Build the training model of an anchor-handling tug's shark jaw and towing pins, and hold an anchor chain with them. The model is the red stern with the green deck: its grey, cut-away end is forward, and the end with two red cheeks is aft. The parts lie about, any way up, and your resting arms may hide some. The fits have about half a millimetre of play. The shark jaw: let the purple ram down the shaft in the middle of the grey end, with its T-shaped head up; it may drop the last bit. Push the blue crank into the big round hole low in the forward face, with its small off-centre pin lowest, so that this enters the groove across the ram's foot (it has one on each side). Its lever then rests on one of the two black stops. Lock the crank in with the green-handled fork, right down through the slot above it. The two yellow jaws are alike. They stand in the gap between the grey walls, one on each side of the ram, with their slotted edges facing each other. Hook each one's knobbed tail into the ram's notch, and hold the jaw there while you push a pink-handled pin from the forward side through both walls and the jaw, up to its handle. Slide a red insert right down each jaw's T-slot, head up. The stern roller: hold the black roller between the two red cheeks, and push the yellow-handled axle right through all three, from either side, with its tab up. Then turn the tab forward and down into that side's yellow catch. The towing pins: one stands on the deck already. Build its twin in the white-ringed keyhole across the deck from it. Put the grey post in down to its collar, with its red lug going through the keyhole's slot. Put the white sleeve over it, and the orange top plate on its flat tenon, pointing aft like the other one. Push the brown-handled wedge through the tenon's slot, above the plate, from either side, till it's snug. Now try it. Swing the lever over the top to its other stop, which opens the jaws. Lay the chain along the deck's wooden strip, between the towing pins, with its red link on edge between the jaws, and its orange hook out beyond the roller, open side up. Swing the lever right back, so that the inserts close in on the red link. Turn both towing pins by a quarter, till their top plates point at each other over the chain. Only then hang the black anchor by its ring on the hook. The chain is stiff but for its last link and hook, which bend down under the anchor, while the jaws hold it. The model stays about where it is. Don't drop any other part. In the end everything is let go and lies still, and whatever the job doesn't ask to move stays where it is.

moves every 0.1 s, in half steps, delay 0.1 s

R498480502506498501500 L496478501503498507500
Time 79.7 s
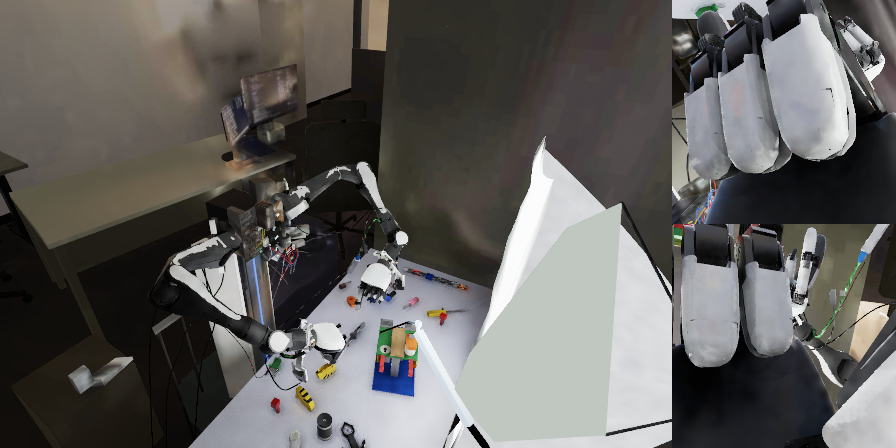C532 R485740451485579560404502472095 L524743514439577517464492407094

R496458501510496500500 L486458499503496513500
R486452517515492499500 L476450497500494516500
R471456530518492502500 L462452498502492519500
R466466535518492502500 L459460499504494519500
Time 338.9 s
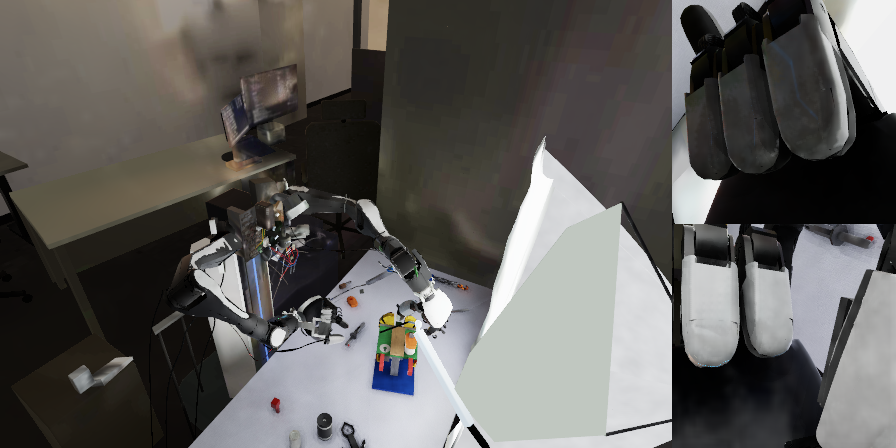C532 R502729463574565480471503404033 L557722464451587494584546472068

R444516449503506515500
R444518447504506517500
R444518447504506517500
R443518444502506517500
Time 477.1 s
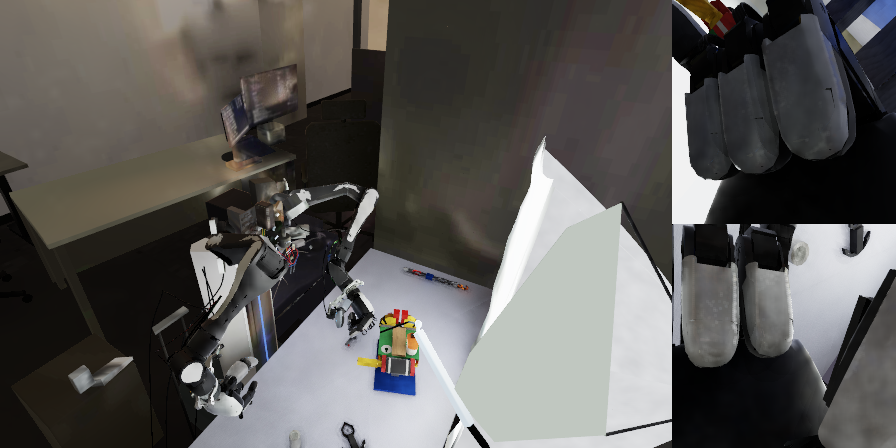C532 R440726422577519560504403525054 L506736472470474408582542461029

L506534536523508470500
L510534539522510472500
L512534539522510472500
L516534540522510472500
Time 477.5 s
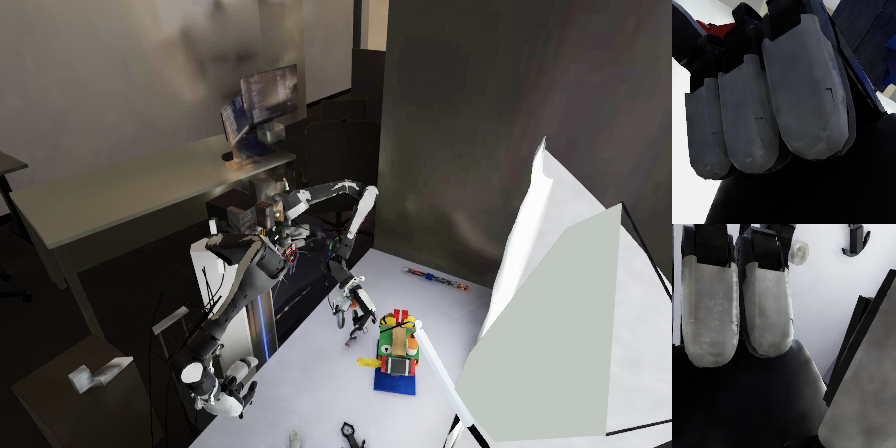C532 R440726422577519560504403525054 L508744479460498408587531462029

L513532542522508472500
L515532542524508473500
L515530542524510473500
L517528543524510473500
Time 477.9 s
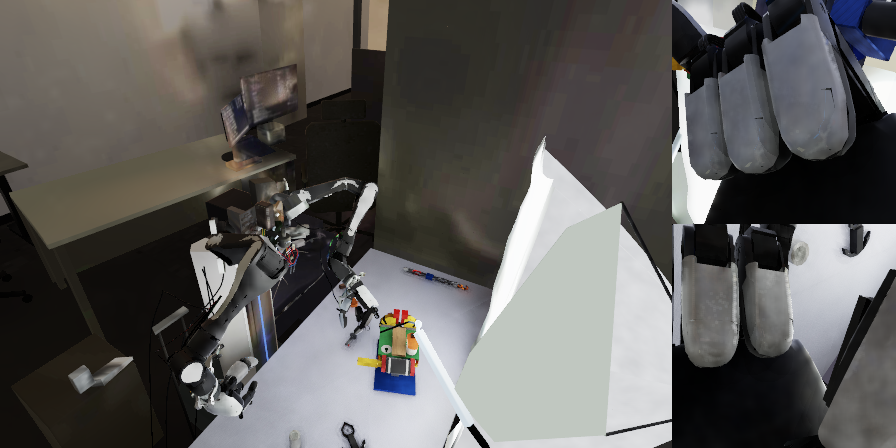C532 R440726422577519560504403525054 L511751487456522413589519460029

L519526543524510475500
L511514525514506485500
L510512521511504486500
L509514524516506485500
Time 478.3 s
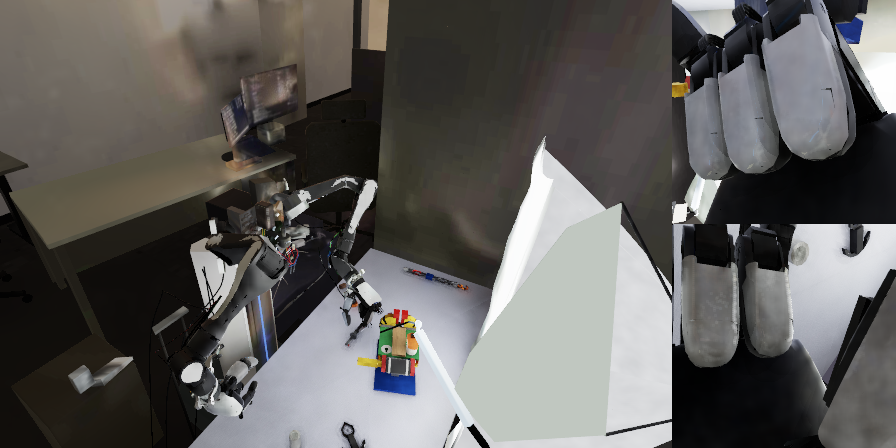C532 R440726422577519560504403525054 L514755493456539419590512457029

L507514524516506485500
L505508513508502492500
L502510511510504492500
L501512513513506487500
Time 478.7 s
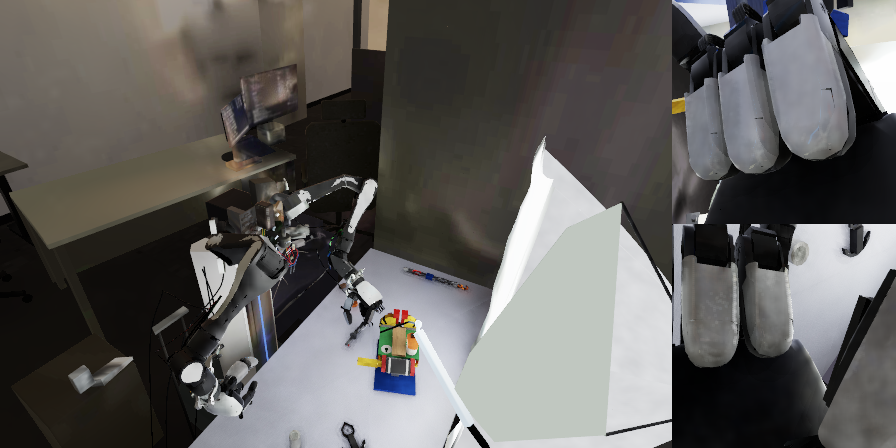C532 R440726422577519560504403525054 L516757497458550425589507455029

L500510510513506487500
L499506506508504492500
L495506503510506492500
L499508506513508487500
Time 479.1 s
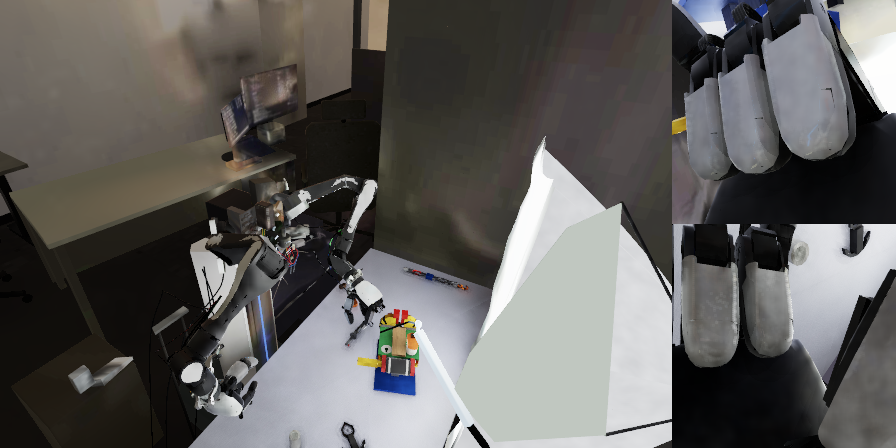C532 R440726422577519560504403525054 L517759500461561431588503452029

L498504502508504490500
L496504499508502493500
L495504497508504493500
L495500495
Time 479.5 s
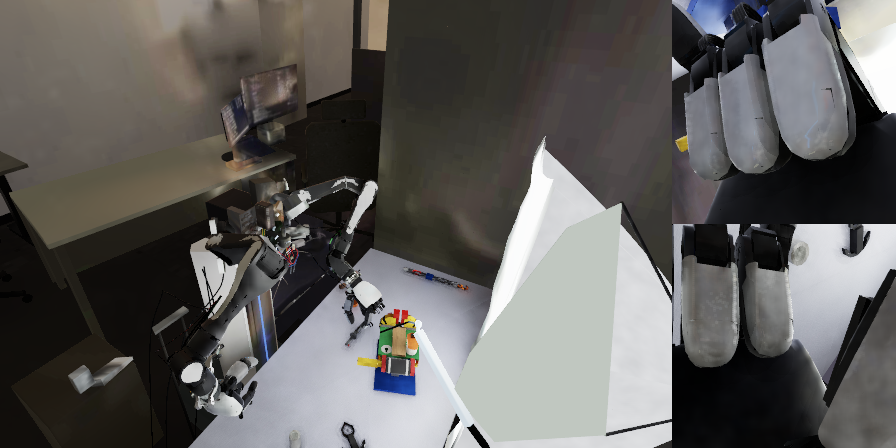C532 R440726422577519560504403525054 L518761501464571439586499449029

L495500495
L497500497
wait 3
L498518498
L498530498
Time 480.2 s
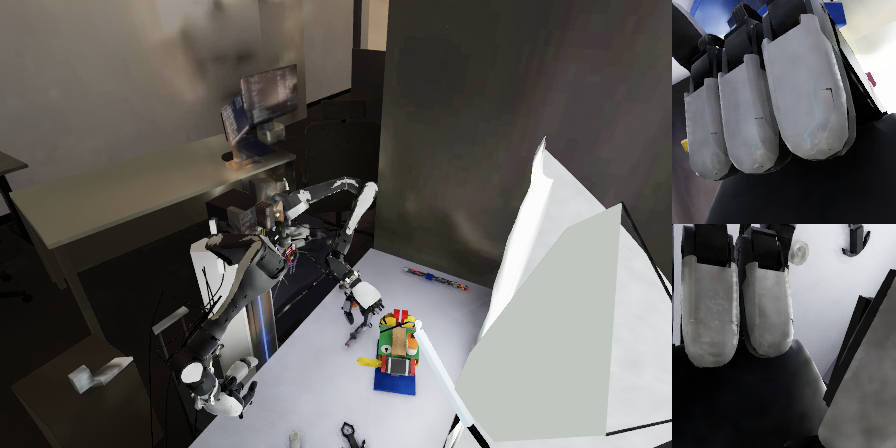C532 R440726422577519560504403525054 L517761500464572440586499448029

L498536500
L500526502
L498520500
L498520500
